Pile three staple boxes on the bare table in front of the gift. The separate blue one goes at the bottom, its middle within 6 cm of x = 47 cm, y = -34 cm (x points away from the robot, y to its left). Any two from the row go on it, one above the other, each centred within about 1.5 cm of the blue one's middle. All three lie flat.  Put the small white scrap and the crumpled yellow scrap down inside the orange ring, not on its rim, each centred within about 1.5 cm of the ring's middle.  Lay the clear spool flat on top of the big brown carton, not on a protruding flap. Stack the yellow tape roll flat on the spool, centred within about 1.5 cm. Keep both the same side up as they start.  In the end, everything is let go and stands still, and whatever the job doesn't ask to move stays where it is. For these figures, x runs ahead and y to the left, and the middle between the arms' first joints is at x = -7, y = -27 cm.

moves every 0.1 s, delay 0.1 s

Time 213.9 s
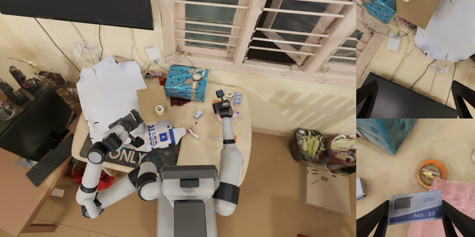C562 R557796432477578558593500536061e564767322 L441701360497563578416540464089e404731271

R466503492499489499490
R465501492500488500490
R466502492501489500490
R468505493501489499490
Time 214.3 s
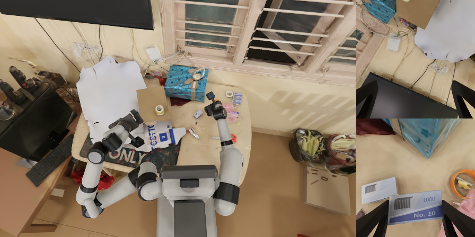C562 R543797429469579553587501550061e564767321 L441701360497563578416540464089e404731271

R466508492500489499490
R476511494499491500490
R484512496500494499490
R488513496499495499490
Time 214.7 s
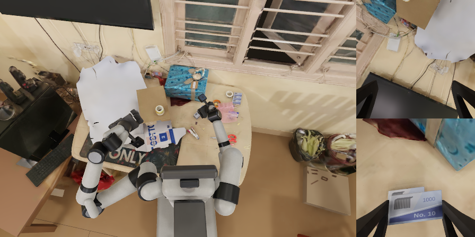C562 R531799426461578549579501561061e564767321 L441701360497563578416540464089e404731271

R488511496500496500490
R494509498
R496510498
R497510498
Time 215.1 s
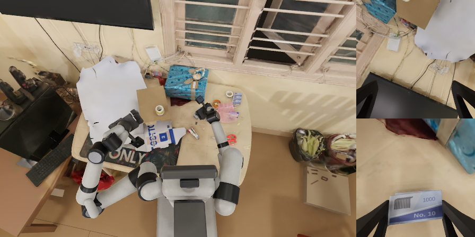C562 R528802425459578547576501564061e564768320 L441701360497563578416540464089e404731271

R498511498e501500499
R499511499
R499510499
R500509500
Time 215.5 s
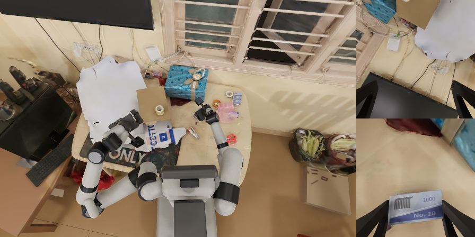C562 R527805425459578547576501565061e563768320 L441701360497563578416540464089e404731271

R500506499
R500505499
R500503499
R500502500
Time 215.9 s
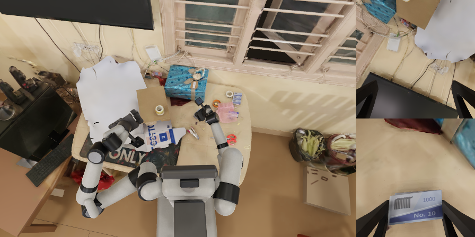C562 R527807425460578547576500564061e563768319 L441701360497563578416540464089e404731271

hold
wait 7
R500500500500499500527
R500500500500499500527
R500500499499500500520
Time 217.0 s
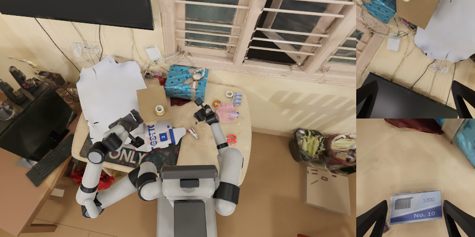C562 R527807425460578547576500565075e563768319 L441701360497563578416540464089e404731271

hold
hold
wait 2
R500497501
R500495502
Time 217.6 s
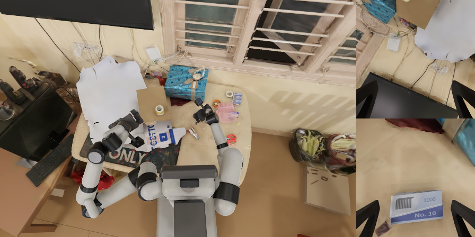C562 R527807425460579547576501565087e563768319 L441701360497563578416540464089e404731271

R499490503
R499487503
R499483502
R500478501
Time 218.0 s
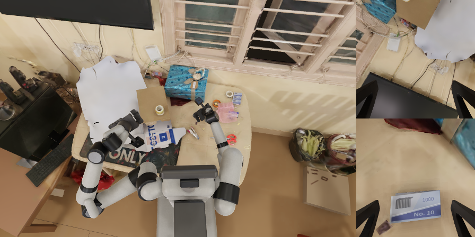C562 R527805425460579546577501564087e564767321 L441701360497563578416540464089e404731271

R501470499
R502464496
R507461484
R513461473
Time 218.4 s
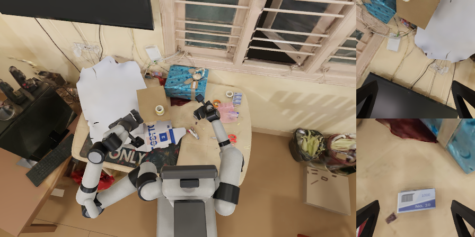C562 R528794423460579547577501564087e567765321 L441701360497563578416540464089e404731271

R514476474
R512493481
R508499486
R505496489
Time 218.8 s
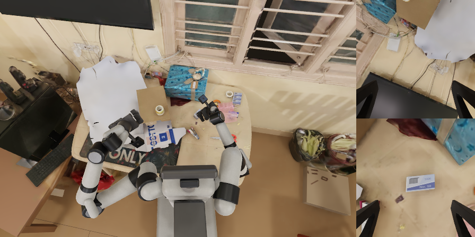C562 R532785415460579547576500565087e574764318 L441701360497563578416540464089e404731271

R505494493
R505496493
R504497493
R504497493
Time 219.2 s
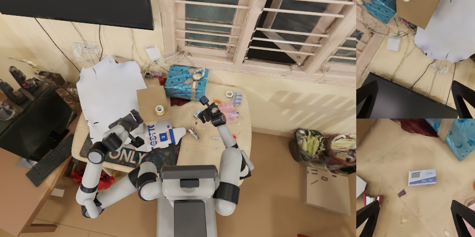C562 R533784412460579547576500565087e576764316 L441701360497563578416540464089e404731271

R504496493
R503497495
R502498498
hold
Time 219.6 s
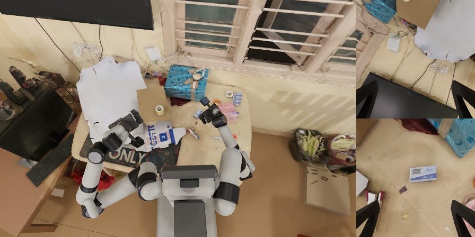C562 R534783410460579547576500565087e577764314 L441701360497563578416540464089e404731271

hold
hold
hold
hold
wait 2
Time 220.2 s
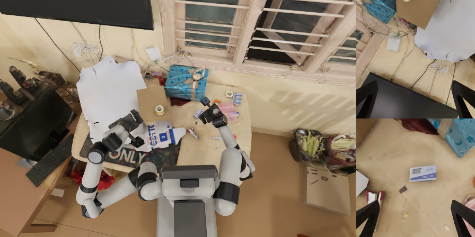C562 R534783410460579547576500565087e577765314 L441701360497563578416540464089e404731271

hold
hold
hold
hold
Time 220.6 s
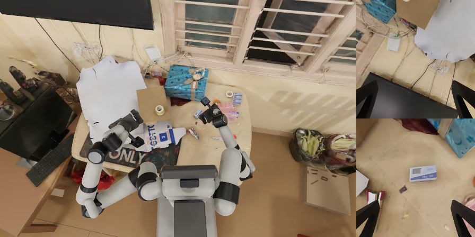C562 R534783410460579547576500565087e577765314 L441701360497563578416540464089e404731271

hold
hold
hold
hold
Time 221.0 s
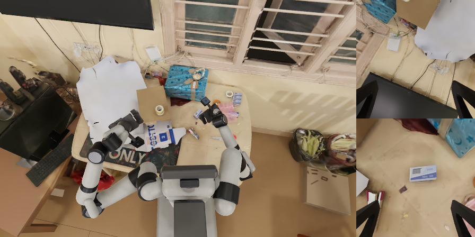C562 R534783410460579547576500565087e577765314 L441701360497563578416540464089e404731271

hold
hold
hold
hold
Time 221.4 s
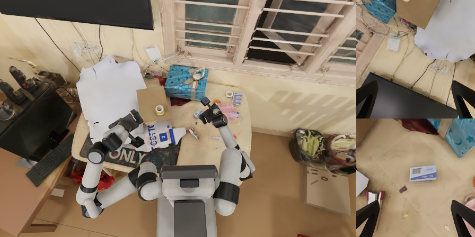C562 R534783410460579547576500565087e577765314 L441701360497563578416540464089e404731271

done
